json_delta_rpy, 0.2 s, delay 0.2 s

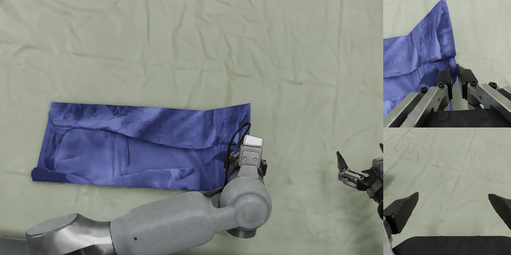R 422 -332 148, 78 22 -58, 27 -96 1, 100. L 402 -78 100, 48 -4 -87, -9 -100 0, 9. Camera 145 28 1304, 25 2 -97, 8 -100 0

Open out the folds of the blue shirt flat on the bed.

{"left": {"position": {"x": -0.1, "y": -5.7, "z": -15.8}, "rotation": {"roll": 0.1, "pitch": 0.6, "yaw": -0.2}, "grip": 0.00}}
